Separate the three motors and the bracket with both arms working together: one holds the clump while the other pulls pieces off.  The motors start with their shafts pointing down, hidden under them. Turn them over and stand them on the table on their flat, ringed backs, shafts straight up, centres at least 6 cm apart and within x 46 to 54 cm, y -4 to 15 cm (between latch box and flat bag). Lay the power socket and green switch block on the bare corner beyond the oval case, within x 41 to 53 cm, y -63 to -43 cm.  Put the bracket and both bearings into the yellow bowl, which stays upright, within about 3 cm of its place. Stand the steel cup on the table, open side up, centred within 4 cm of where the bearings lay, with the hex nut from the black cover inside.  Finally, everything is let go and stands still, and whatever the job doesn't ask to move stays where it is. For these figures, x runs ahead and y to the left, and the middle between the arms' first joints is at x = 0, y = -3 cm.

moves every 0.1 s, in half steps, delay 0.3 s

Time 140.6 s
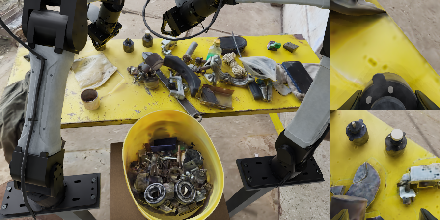C555 R514607402453576545570501571051 L455639418463590523554500584038

L537486502
L527494501
L517496503
L509496506504496501490
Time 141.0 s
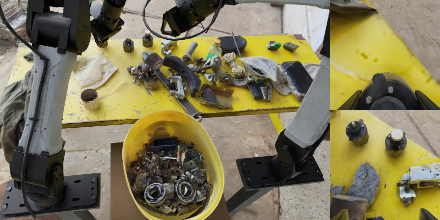C555 R514607402453576545570501571051 L458636419464590523555501584038

L511500506504496501490
L512502508506496501490
L514500509506496501490
L512500508506498501490
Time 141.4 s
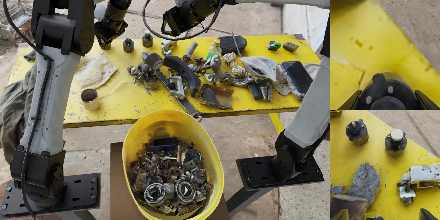C555 R514607402453576545570501571051 L460638419464591522555502583038

L511500506
L511500506
L511500504
L511500502
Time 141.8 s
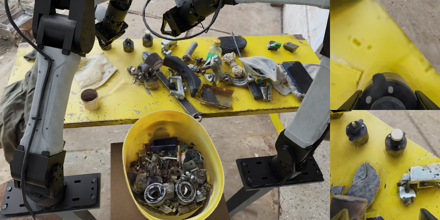C555 R514607402453576545570501571051 L460639419464591522555502584038

L511500502
L509500502
L504500501
hold
hold
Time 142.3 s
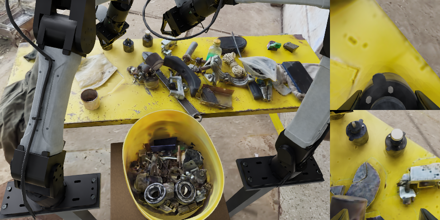C555 R514607402453576545570501571051 L461639419464590523555501584038

hold
L498498500500498500514
L498498500500498500514
L498498500500500500513
L498496500
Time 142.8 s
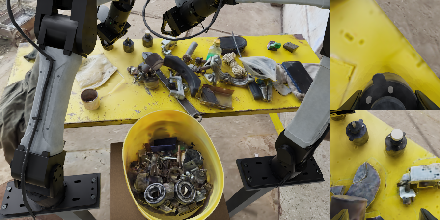C555 R514607402453576545570501571051 L462639420464590524554500584038

L498494502
L498494502
L504464497
L509434494
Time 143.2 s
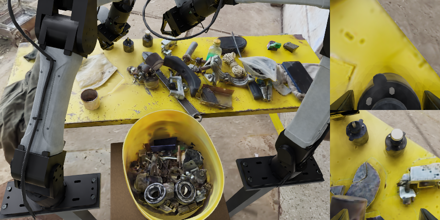C555 R514607402453576545570501571051 L462640419464590523554500584051

L509394486
L510366478
L498366443498510498500
L486370415495518497500
L478396396491526496500
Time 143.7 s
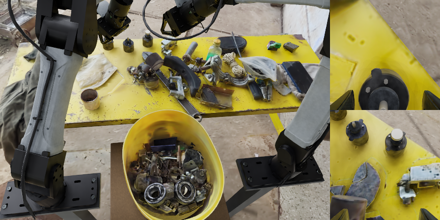C555 R514607402453576545570501571051 L463633420464590524554500584051

L480420404492532491500
L486450411492536489500
L492474442496528489500
L491472447498530488500
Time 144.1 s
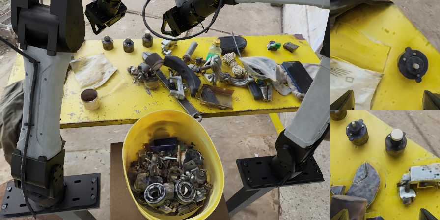C555 R514607402453576545570501571051 L461616408465591524560502580051

L490468443499532486500
L487462425497536486500
L491460447501528487500
L493460446501528487500
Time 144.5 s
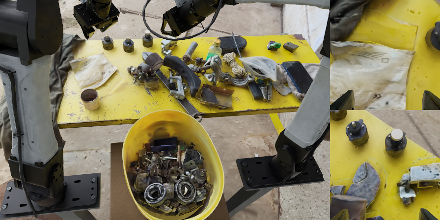C555 R514607402453576545570501571051 L459612398469592523569505572051

L493468438500532488500
L488474423495534487500
L491470438498528488500
L495472448498526488500
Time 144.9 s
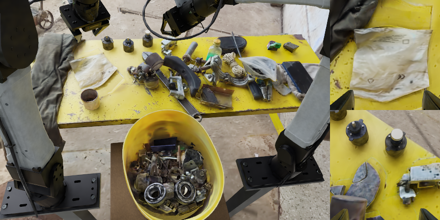C555 R514607402453576545570501571051 L455608386476594524579504562051

L498482451496526491500
L498488449494524491500
L498486453496520491500
L500484459498518490500
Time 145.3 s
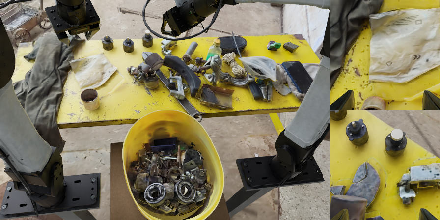C555 R514607402453576545570501571051 L453604377482595525585503552051

L501488465498516490500
L501490467498514492500
L502490471498512492500
L502490471498512492500
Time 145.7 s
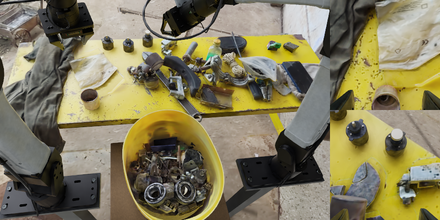C555 R514607402453576545570501571051 L451602372485596524589503545051

L500490469498510492500
L503492475500508492500
L504494479500508492500
L505496485501506494500
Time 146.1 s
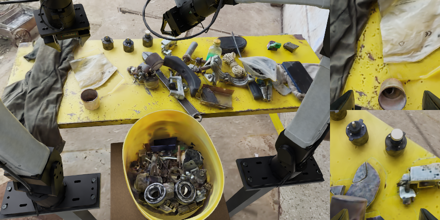C555 R514607402453576545570501571051 L451601369487596523591502541051

L505496487501504494500
L506496489501504494500
L506494489503504493500
L505494493503504493500
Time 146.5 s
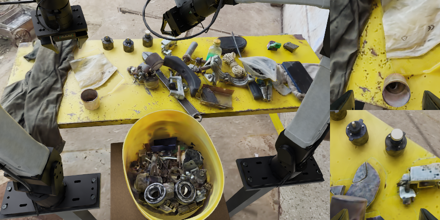C555 R514607402453576545570501571051 L450601367488597523592503540051

L503496495
hold
hold
hold
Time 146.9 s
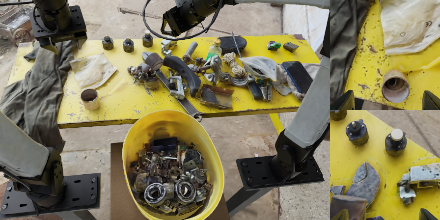C555 R514607402453576545570501571051 L451600366490597523592500538051

hold
hold
hold
hold
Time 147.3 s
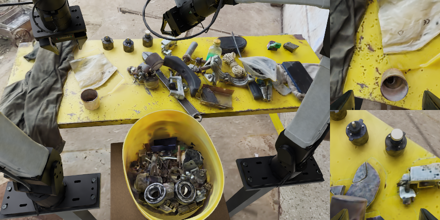C555 R514607402453576545570501571051 L451600365491597523593499537051

hold
hold
hold
hold
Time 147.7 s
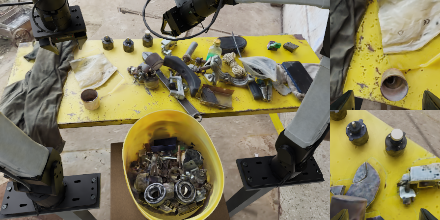C555 R514607402453576545570501571051 L451600365491597523593499537051

hold
hold
hold
hold
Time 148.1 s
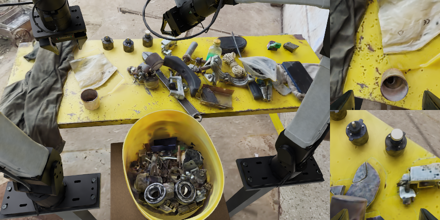C555 R514607402453576545570501571051 L451600365491597523593499537051

done
